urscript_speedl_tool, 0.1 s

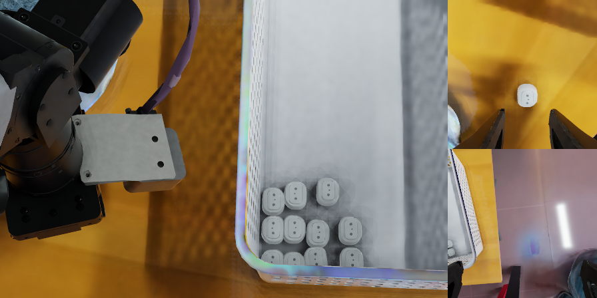R 324 470 162, 12 89 43, 96 0 -26, 90. L -129 726 223, -1 100 0, 23 0 -97, 34. Camera 770, 0 94 34, 100 0 0

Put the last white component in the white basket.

speedl(in_tool([0.000, 0.000, 0.000, 0.00, 0.00, 0.00]), a=5) # right
rq_move(0) # right
speedl(in_tool([0.000, -0.003, 0.035, 0.00, 0.00, 0.00]), a=5) # left
rq_move(156) # left
